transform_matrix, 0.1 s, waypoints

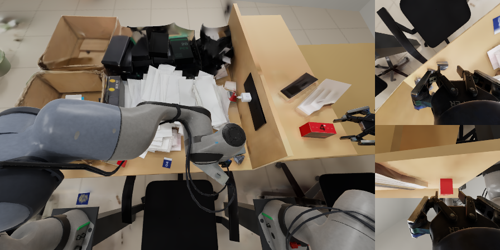R 314 -620 274, 5 86 -51, -100 7 2, 66. L 259 -168 65, 0 0 -100, 60 80 0, 56. Camera 124 -26 793, 40 -4 -92, -4 -100 3
right matrix: -0.053 -0.997 0.053 0.314 -0.504 0.073 0.861 -0.620 -0.862 0.019 -0.506 0.274; gripper: 0.066
left matrix: -0.800 0.600 -0.001 0.259 0.600 0.800 0.002 -0.168 0.002 0.001 -1.000 0.065; gripper: 0.056

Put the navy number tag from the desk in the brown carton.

right matrix: -0.054 -0.998 0.045 0.317 -0.497 0.066 0.865 -0.626 -0.866 0.024 -0.499 0.304
left matrix: -0.851 0.526 -0.004 0.256 0.526 0.851 0.006 -0.123 0.007 0.003 -1.000 0.074; gripper: 0.062
